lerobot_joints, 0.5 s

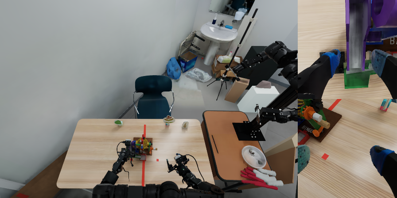R joints -47 84 -10 108 62 -2 27, 254 -224 195, 80 41 -45, 46 -89 0, 75. L joints -16 -16 30 83 -23 22 58, 340 92 80, 48 -9 -88, -8 -100 6, 41. Camera -68 -62 1273, 62 0 -78, -1 -100 -1
{"right_j1.pos": -46.5, "right_j2.pos": 84.5, "right_j3.pos": -10.1, "right_j4.pos": 107.8, "right_j5.pos": 61.6, "right_j6.pos": -2.4, "right_j7.pos": 26.6, "right_grip.pos": 81, "left_j1.pos": -15.8, "left_j2.pos": -15.8, "left_j3.pos": 29.6, "left_j4.pos": 82.6, "left_j5.pos": -23.4, "left_j6.pos": 21.9, "left_j7.pos": 58.2, "left_grip.pos": 44}

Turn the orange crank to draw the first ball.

{"right_j1.pos": -16.5, "right_j2.pos": 63.7, "right_j3.pos": -23.3, "right_j4.pos": 91.2, "right_j5.pos": 21.1, "right_j6.pos": 10.0, "right_j7.pos": 23.8, "right_grip.pos": 39, "left_j1.pos": -5.2, "left_j2.pos": -27.0, "left_j3.pos": 24.5, "left_j4.pos": 103.1, "left_j5.pos": -27.3, "left_j6.pos": 18.9, "left_j7.pos": 58.7, "left_grip.pos": 49}
